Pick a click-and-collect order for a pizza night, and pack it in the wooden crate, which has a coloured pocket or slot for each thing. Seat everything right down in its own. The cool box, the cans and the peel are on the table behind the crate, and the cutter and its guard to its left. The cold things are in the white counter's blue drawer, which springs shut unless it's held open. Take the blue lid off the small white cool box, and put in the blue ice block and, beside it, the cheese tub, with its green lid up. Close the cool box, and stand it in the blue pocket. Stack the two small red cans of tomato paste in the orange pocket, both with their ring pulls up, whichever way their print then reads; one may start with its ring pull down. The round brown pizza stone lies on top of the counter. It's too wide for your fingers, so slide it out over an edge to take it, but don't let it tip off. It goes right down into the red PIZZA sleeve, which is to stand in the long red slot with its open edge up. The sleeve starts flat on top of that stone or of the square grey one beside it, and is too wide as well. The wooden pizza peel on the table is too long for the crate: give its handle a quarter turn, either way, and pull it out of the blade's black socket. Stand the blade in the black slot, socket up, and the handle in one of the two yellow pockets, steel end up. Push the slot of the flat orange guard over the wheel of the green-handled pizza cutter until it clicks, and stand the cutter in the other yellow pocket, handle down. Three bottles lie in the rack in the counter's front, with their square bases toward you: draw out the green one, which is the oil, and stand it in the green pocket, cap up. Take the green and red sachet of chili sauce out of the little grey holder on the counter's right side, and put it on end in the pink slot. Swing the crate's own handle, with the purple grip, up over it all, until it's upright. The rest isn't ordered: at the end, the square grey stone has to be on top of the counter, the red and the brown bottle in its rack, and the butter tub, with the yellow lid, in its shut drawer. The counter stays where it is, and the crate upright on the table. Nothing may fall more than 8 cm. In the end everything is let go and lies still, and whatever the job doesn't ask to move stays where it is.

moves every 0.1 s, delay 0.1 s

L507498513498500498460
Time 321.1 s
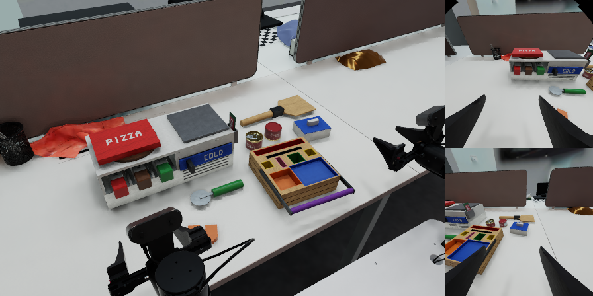C541 R602623400446510584584502554088 L467626330448517583585506552088

L514497527496501497460
L519488541496499496460
L521481550497497495469
L524480554497497494482
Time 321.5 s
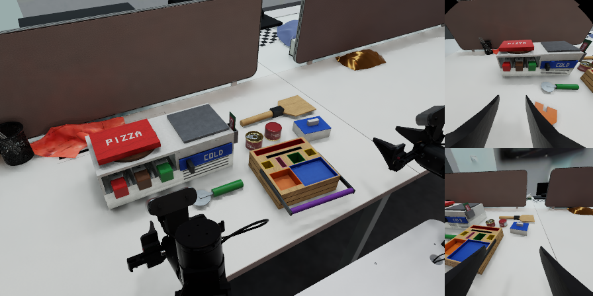C541 R602623400446510584584502554088 L477627345452531582588509547030

L525483554496497493494
L526487553494498492500
L526490552493498492500
L526493551491499492500
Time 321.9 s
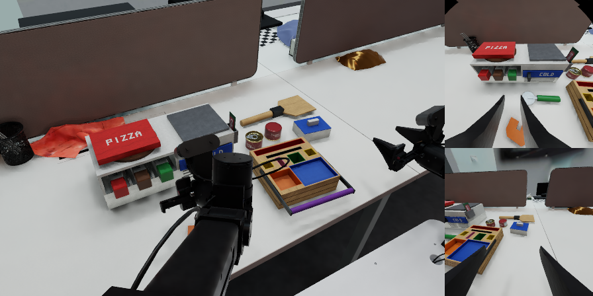C541 R602623400446510584584502554088 L488622367455543578588506548025

L527493551491499493500
L527494551490499493500
L528494550490500493500
L528494549490500493500
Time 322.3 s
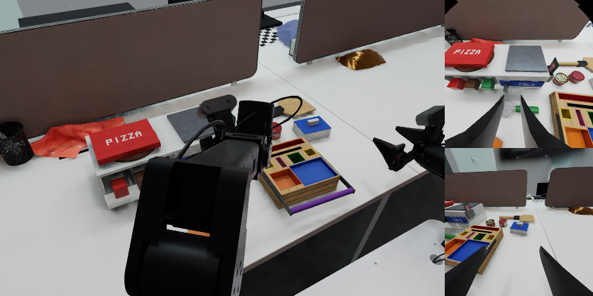C541 R602623400446510584584502554088 L497620386458554573588504547025

L529494549489501492500
L528494548489501492500
L528495547489501493500
L517498525492500496500
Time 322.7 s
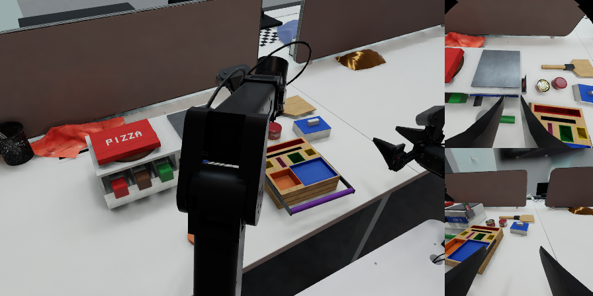C541 R602623400446510584584502554088 L509617408465566567589501546025

L506502503495500499500
L499499496
L499496498
L499496499
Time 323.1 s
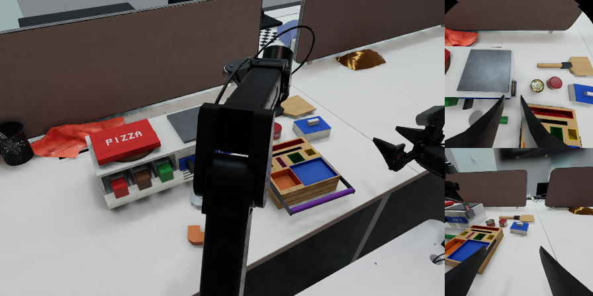C541 R602623400446510584584502554088 L512618412466570563589502545025

L499496499
L499497499
L499498499
L499498499
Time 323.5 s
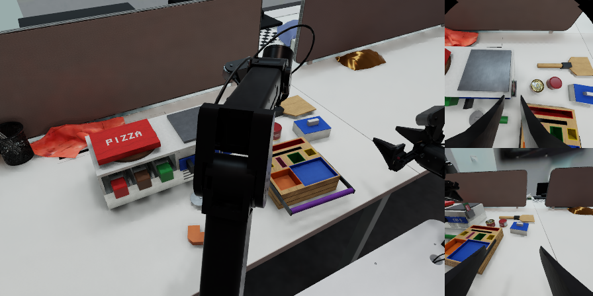C541 R602623400446510584584502554088 L512617412466570563589502546025

L499498499
hold
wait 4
L497505503
L495509505
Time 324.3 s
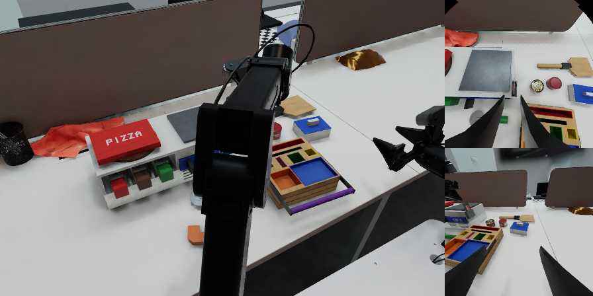C541 R602623400446510584584502554088 L512617411466570563589502546025

L495513510501500499500
L496515512
L498516511
L501511507
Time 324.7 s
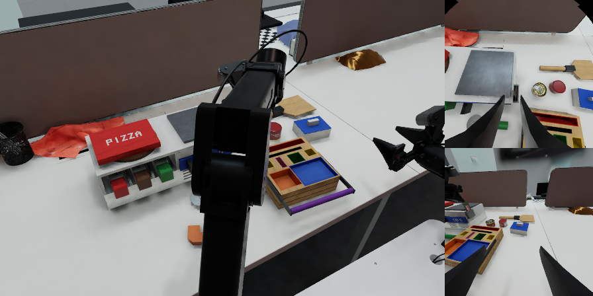C541 R602623400446510584584502554088 L509620414465570563588501547025

L501508507
L501509507
L500509508
L499508508
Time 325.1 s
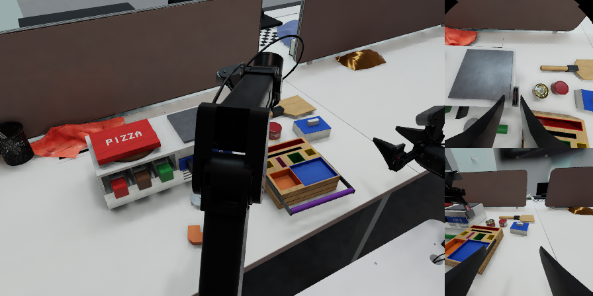C541 R602623400446510584584502554088 L508623416465570563588501547025

L500508509
L500507509
L502505506
L502503504
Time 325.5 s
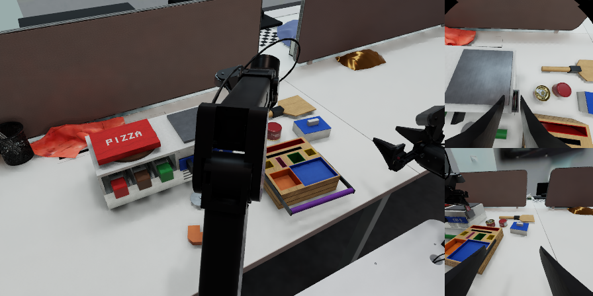C541 R602623400446510584584502554088 L507625417465570562588501547025

L502502504
L502502503
L503503503
L503503503
L502503502
L501501501
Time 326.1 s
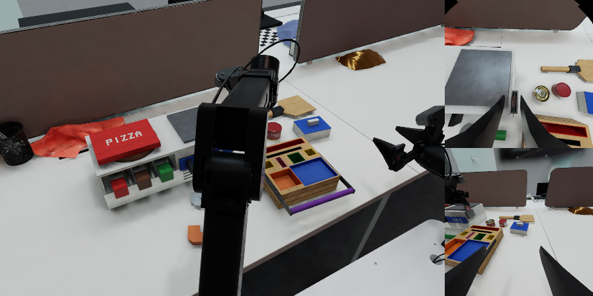C541 R602623400446510584584502554087 L508626418466570563589501546025

hold
hold
L500500501500500500476
L500500501500500500476
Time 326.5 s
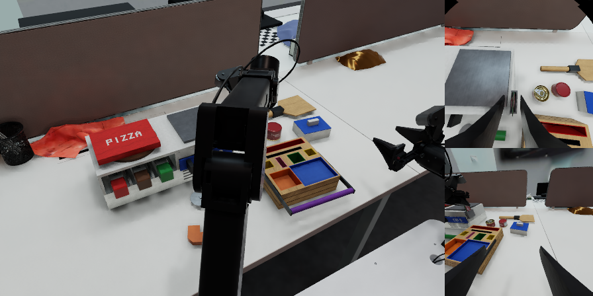C541 R602623400446510584584502554087 L508626418467570563589501546011

L500501500500500500489
hold
hold
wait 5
L499495496498500501497
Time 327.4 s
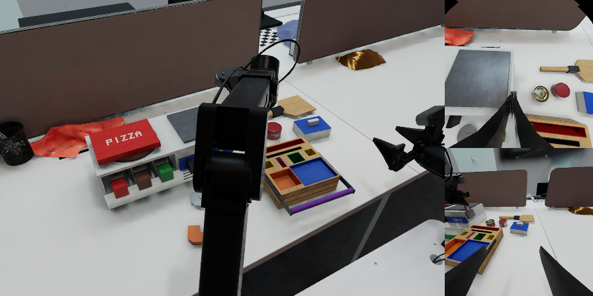C541 R602623400446510584584502554087 L508626418467570563589500546004

L498490493497500501497
L497479494497499501497
L497470496499498501497
L506470491500498501497
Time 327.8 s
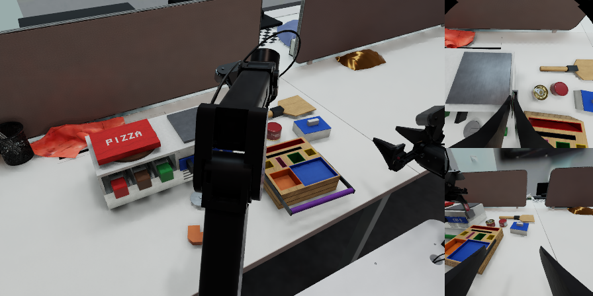C541 R602623400446510584584502554087 L507618417467571562589501546004

L518475487501498501497
L539484480502500500497
L551487474504501499497
L557494473505502498497
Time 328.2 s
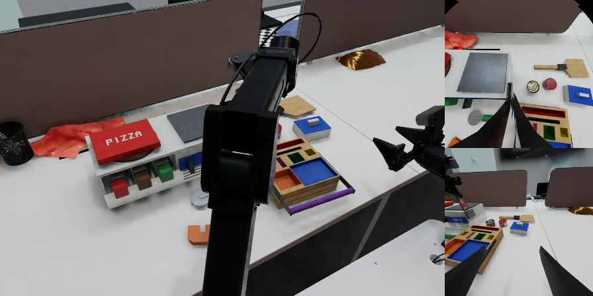C541 R602623400446510584584502554087 L521613411467570564589501545004

L558498475505502497497
L545516483504503497497
L532533488504503497497
L513540493501502499497
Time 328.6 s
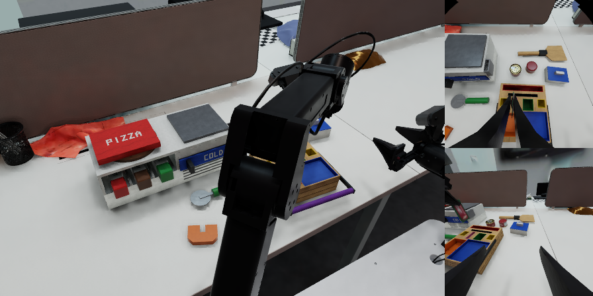C541 R602623400446510584584502554087 L540622402474569567592498538004

L502536495499500501497
L500516498
L500503501
L500497502
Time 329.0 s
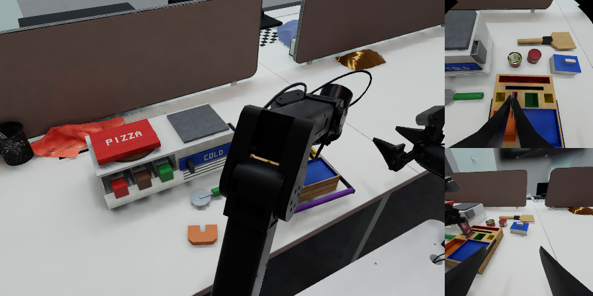C541 R602623400446510584584502554087 L541631400473570566593499538004

L500498501
L500498501
L500498501
hold
L500498501
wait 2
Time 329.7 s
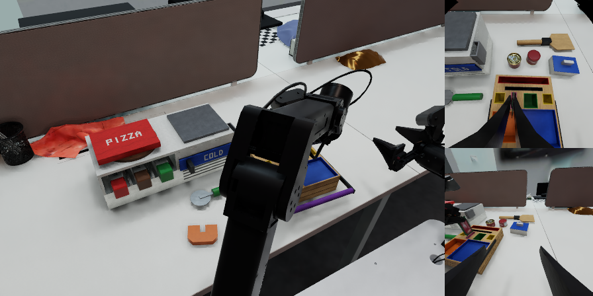C541 R602623400446510584584502554087 L541630401474570566592499538004

hold
hold
L501503499499500500497
L502506498497500499497
L502507498
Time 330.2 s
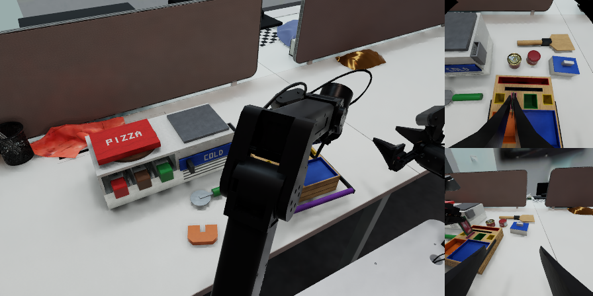C541 R602623400446510584584502554087 L541631401473570566592499539004

L502508498
L502508499
L501510500
L500510500
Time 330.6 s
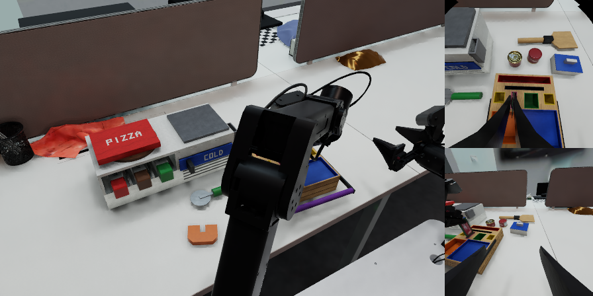C541 R602623400446510584584502554087 L541633401473571565592500539004

L500510500
L501510500
L502509500
L502509499
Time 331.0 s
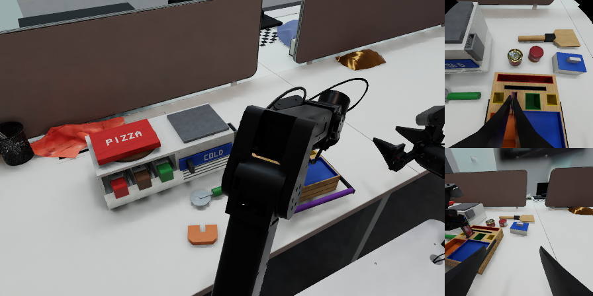C541 R602623400446510584584502554087 L540635401473571565592500539004

L501510499
L501510500
L502510500
L502509500
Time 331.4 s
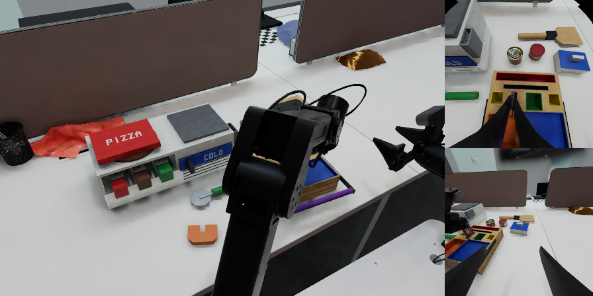C541 R602623400446510584584502554087 L541638401473571565592499539004

L501509499
L501510499
L501510500
L501509500
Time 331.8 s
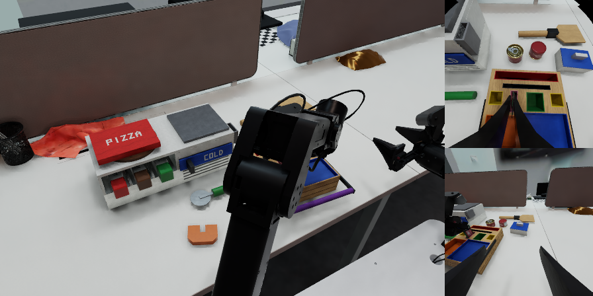C541 R602623400446510584584502554087 L541641401473571565592499539004

L501506500
L502504500
L501503499
L501502499
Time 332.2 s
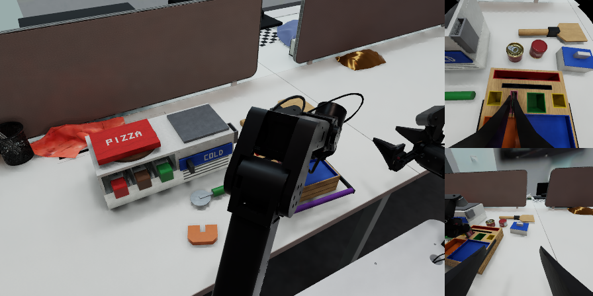C541 R602623400446510584584502554087 L541642401473571565592499539004

L501502499
L501502499
L501502499
hold
L500500500500500500497
hold
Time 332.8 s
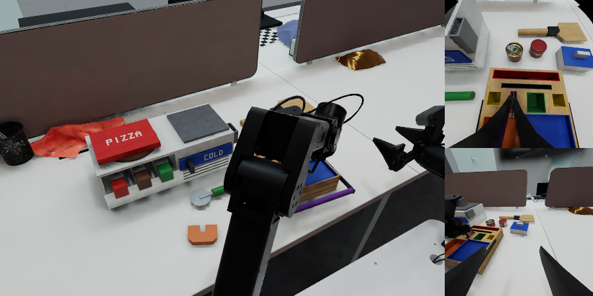C541 R602623400446510584584502554087 L541642401473571565592499539004

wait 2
R500500500500500500486 L500500500500500500540
R500500500500500500486 L500500500500500500540
R500500500500500500492 L499500500500500500540
L499499500500500500540
L500499500500500500527
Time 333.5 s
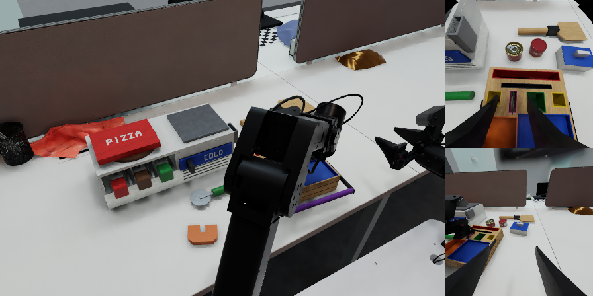C541 R602623400446510584584502554073 L541643401474571565592499539055

L500499500500500501512
hold
hold
hold
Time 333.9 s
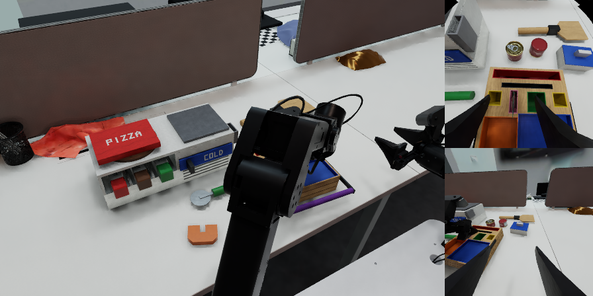C541 R602623400446510584584502554073 L541643401473571565592499538074

hold
R486504506496497496500 L501491497
R472507513493495492500 L503483494
R457503521492493488500 L498471488503502500500
R448498527493492487500 L491463484505504499500
R443502529491491486500 L477462480508510500500
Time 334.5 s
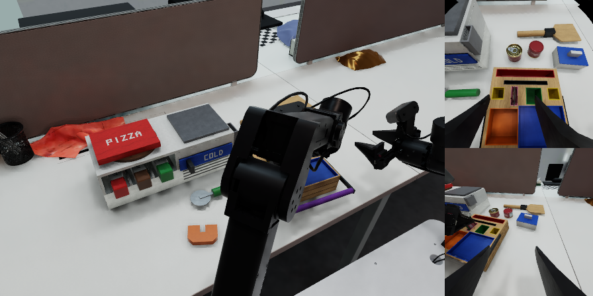C541 R587630406441534573578498563073 L540633396475570567593499536074

R443505529490491485500 L468465478510514501500
R444509527488491484500 L462466477513518501500
R445514525486491482500 L462466477515521501500
R445516523485490481500 L463465477515522501500
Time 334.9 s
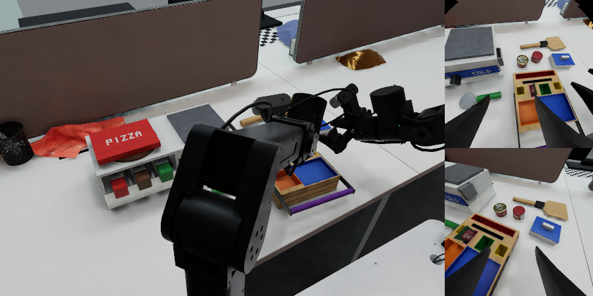C541 R567632416442554561570495572073 L526623387486562577598497520074

R446516522485489481500 L464465476515523502500
R447516520484489481500 L465466475515523502500
R448517519484489481500 L466467474515523503500
R449517518484488480500 L467468473515524503500
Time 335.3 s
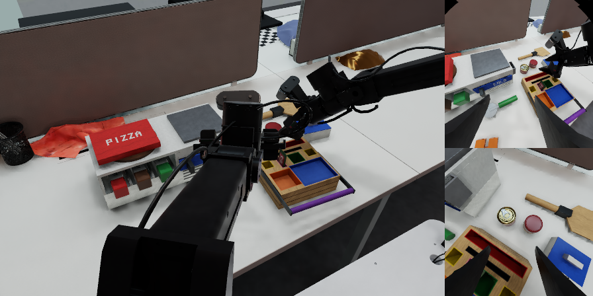C541 R541638428452579538556495582073 L507608376509545589600497492074

R451517517483488480500 L468468471514525503500
R474512507489493487500 L485482481508518502500
R499507495494497493500 L503495492503511500500
R504498496498499497500 L507499499501505499500
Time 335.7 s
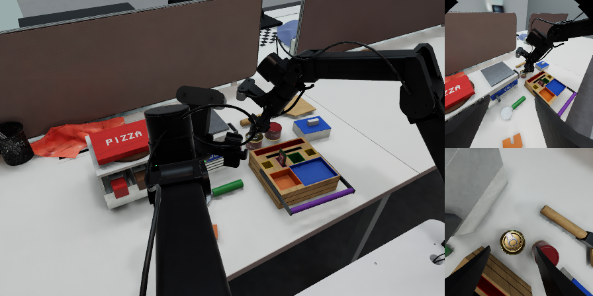C541 R528644433463590522548498588073 L497600369524535591596501474074

R500495500 L503499500
R501498499 L502499500
R502499499 L503499500
L502499501
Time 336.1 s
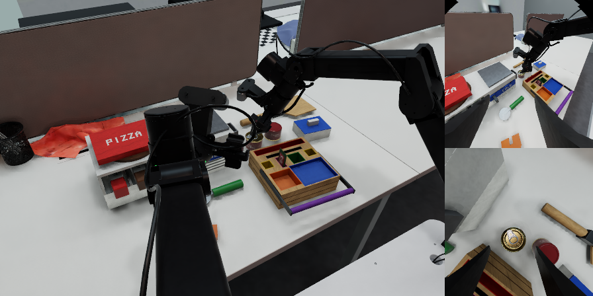C541 R528643432464591521547498588073 L498600369527534590596501471074

hold
hold
hold
hold
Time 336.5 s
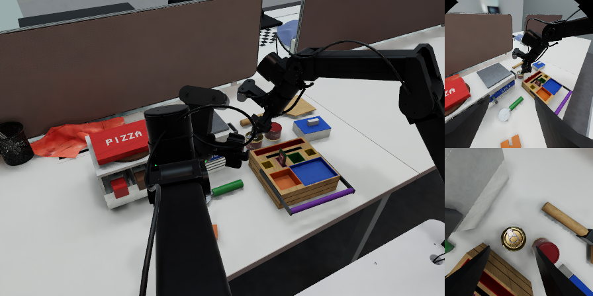C541 R529643432464591521547498588073 L499600369528534590595501470074

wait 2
R498507500
R497514500
R497517501
R497513501
R497511501
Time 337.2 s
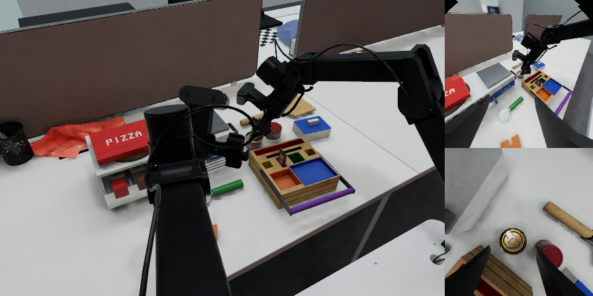C541 R528647432464591521547498588073 L499600369528534590595501470074

R496511501
R496512501
R496512501
R496511501
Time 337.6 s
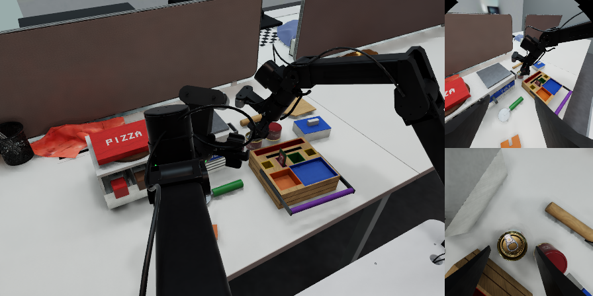C541 R527649433464591521547498588073 L499600369528534590595501470074

R496510502
R496508502
R497505501
R498503500
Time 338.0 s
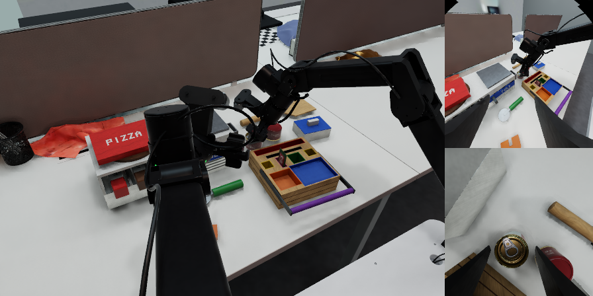C541 R527652433464591521547498588073 L499600369528534590595501470074

R498502500
R498502500
R499502500
R499503500
R499503500
R500502500
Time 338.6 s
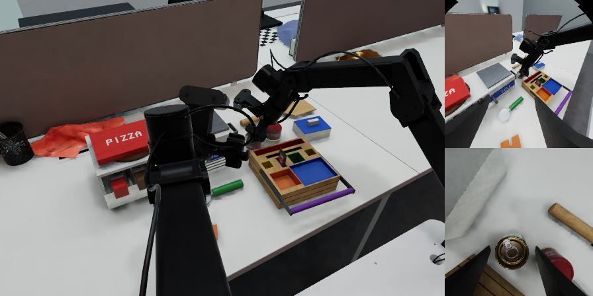C541 R526652433464591521547498588073 L499600369528534590595501470074

hold
hold
R500501500500500500460
R500501500500500500460
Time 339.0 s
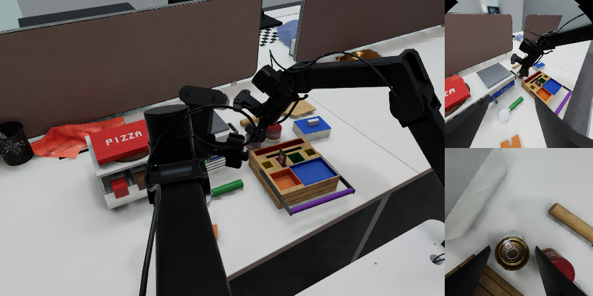C541 R526653433464591521547498588058 L499600369528534590595501470074

R500501500500500500460
R500501500500500500460
R500500500500500500460
R500500500500500500460
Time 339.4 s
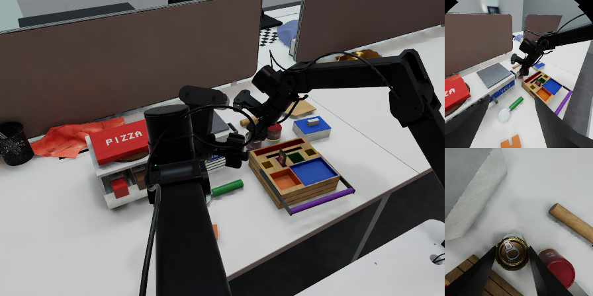C541 R526653433464591521547498588053 L499600369528534590595501470074

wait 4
R503493498499500499490
R506486495498500497490
R509470492498500498490
R509456490
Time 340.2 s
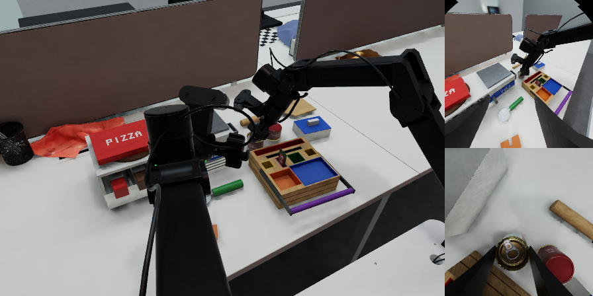C541 R527651432466592519546499589053 L499600369528534590595501470074

R514444484
R519440479502499502490
R522450467503499503490
R522462459503499503490
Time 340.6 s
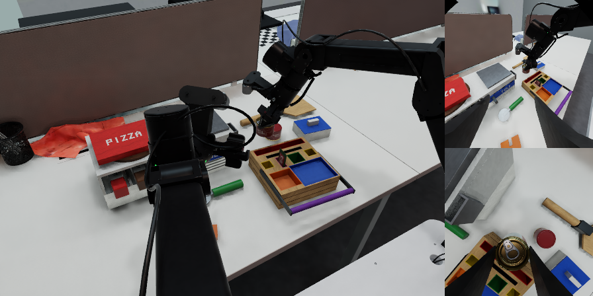C541 R533633425465592520546499589053 L499600369528534590595501470074

R520476450503499503490
R519484446502499503490
R517491444502499503490
R515494444502499503490
